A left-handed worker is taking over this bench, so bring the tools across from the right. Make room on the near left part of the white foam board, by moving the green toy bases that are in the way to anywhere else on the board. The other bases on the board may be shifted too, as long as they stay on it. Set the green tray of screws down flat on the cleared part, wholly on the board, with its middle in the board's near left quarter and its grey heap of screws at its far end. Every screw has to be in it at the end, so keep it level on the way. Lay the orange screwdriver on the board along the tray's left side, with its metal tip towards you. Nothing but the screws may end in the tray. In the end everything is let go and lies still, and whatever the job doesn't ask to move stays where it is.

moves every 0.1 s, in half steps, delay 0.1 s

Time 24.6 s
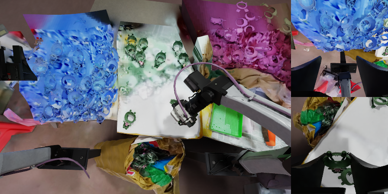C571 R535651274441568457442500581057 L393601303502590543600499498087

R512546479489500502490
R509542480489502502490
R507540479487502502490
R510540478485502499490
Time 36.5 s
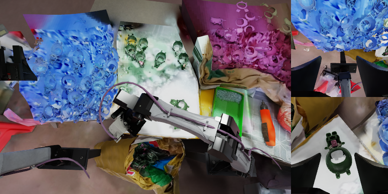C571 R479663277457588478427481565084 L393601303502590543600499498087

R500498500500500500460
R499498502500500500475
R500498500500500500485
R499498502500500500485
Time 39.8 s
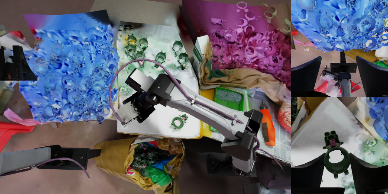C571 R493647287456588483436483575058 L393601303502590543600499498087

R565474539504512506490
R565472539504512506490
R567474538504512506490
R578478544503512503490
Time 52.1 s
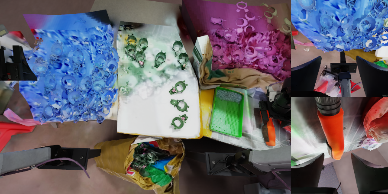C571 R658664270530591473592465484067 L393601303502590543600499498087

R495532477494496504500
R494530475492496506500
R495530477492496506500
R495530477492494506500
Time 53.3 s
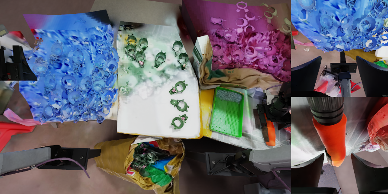C571 R659670267529591472593466485067 L393601303502590543600499498087

R494506492
R497504497
hold
hold
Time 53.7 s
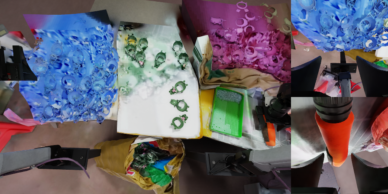C571 R658671266529591471593466487067 L393601303502590543600499498087

hold
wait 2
R500500500500500500460
R499500502500500500460
R500500500500500500471
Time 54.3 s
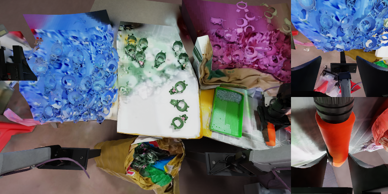C571 R658671266529591471593466487048 L393601303502590543600499498087

R497500501502500501475
R497500501502500501475
R497500501500500500475
R492474506500490500490
R486450510502480501490
R483416518503468499490
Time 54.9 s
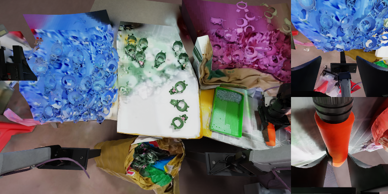C571 R658671266528591470594467488046 L393601303502590543600499498087

R482388528506458496490
R496406530509468492490
R511436531511480491490
R518458527511492491490
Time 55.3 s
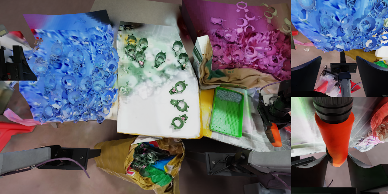C571 R653661266530592473595470505046 L393601303502590543600499498087

R516464522510494491490
R516464522511496491490
R514464522511496491490
R513466519510498491490
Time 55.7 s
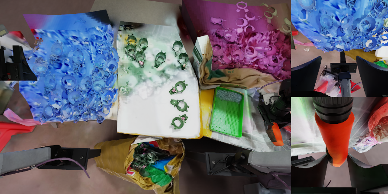C571 R654659267531592475595469506046 L393601303502590543600499498087

R508476513507498492490
R504488506
R503496499
R503498499
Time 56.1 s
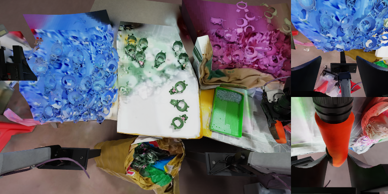C571 R655657269533592479594467506046 L393601303502590543600499498087

R503498499
hold
hold
hold
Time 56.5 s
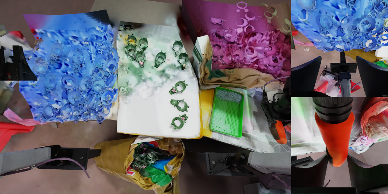C571 R655657269534591478594466506046 L393601303502590543600499498087

hold
R480482508500486500490
R458464517500470500490
R441450524502458501490
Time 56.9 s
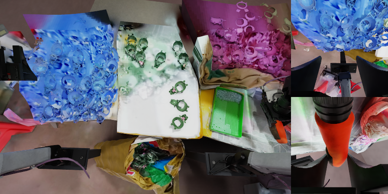C571 R653655270536591479593466510046 L393601303502590543600499498087

R438448526501452503490
R435456522497452503490
R434462526497450503490
R431468529499450502490
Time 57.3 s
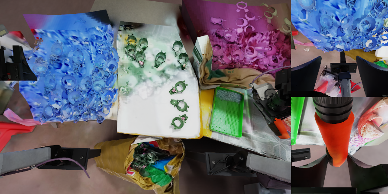C571 R642645274540591490587465534046 L393601303502590543600499498087

R428470530501450503490
R425478529499452502490
R423484529499452504490
R420492525499452504490
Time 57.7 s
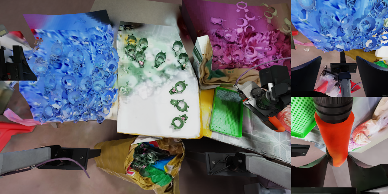C571 R629640278542591502574465558046 L393601303502590543600499498087

R418496525499454504490
R442502516499468504490
R442506514497470503490
R433506515497464503490
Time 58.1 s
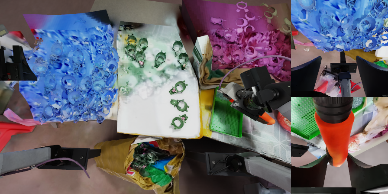C571 R617639282540591512557465574046 L393601303502590543600499498087

R446506511497470503490
R443506512497470501490
R434506513497464501490
R444508510497470501490
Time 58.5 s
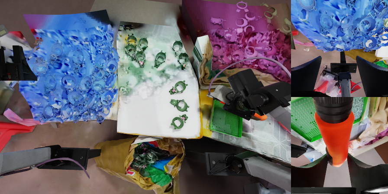C571 R606639284536591520540465585046 L393601303502590543600499498087

R442508514497470501490
R432508519497464501490
R441508518497470501490
R436508520496468501490
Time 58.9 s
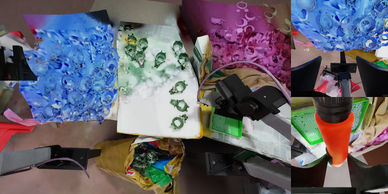C571 R596638286532591527523464591046 L393601303502590543600499498087

R427510522494464500490
R439512519494470500490
R435512518494466500490
R426514519494460500490
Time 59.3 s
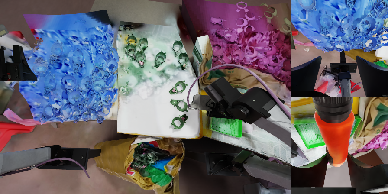C571 R588638288528591532509465593046 L393601303502590543600499498087

R437514517495468502490
R433514515493466502490
R425514515494460500490
R405514518494450500490
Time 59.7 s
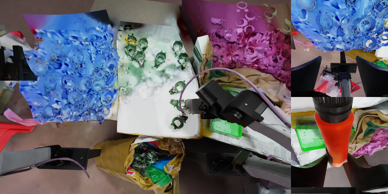C571 R579638290521590537492464593046 L393601303502590543600499498087

R401516517492448499490
R402516515492446499490
R400516514492446499490
R398516514492444499490
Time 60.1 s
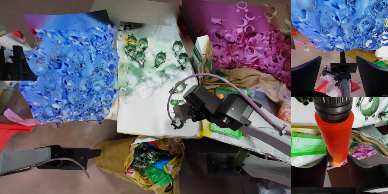C571 R564638292511590541468464587046 L393601303502590543600499498087

R398518514492444499490
R397518511492444497490
R397518511492442497490
R395518511492442499490
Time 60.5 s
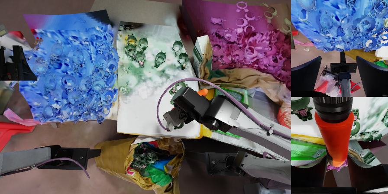C571 R550638294500590543445464575046 L393601303502590543600499498087

R395518511492442499490
R394520508492440499490
R392524507492440499490
R392528507492440499490
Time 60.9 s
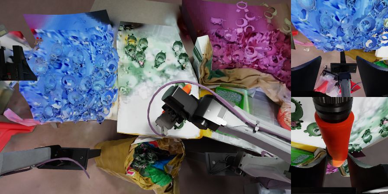C571 R535638296489591541426465558046 L393601303502590543600499498087

R390530507492440499490
R390532507492448499490
R390534507491456501490
R392536506492464504490
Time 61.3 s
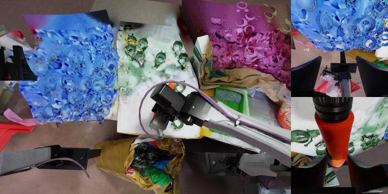C571 R521640299481591536413468537046 L393601303502590543600499498087

R396540507492468504490
R396542507492470504490
R396544509492470504490
R418540504492476504490
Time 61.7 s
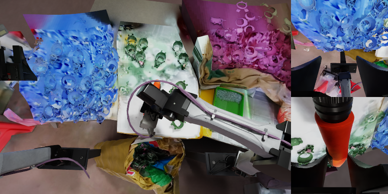C571 R505644301476592532408468523046 L393601303502590543600499498087

R419540502492476504490
R414542504492476504490
R401546506492474504490
R424548499489478501490
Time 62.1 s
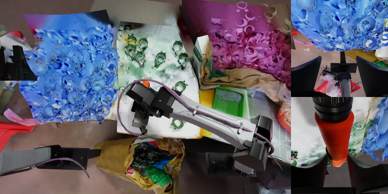C571 R495647304473591532407467515046 L393601303502590543600499498087

R429554497489478501490
R431554498489478502490
R429552499490478503490
R439554494490480503490
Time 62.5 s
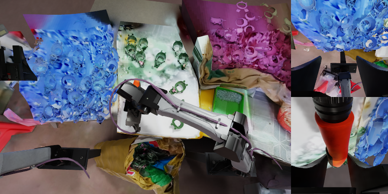C571 R485651306471591529406468508046 L393601303502590543600499498087

R448548491490482503490
R457546490490486503490
R465542492490488503490
R471544492490490503490
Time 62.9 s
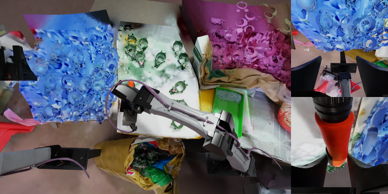C571 R479656306470591527405468502046 L393601303502590543600499498087

R473544491490492503490
R473544491490492503490
R469542492490492503490
R469540492490492505490
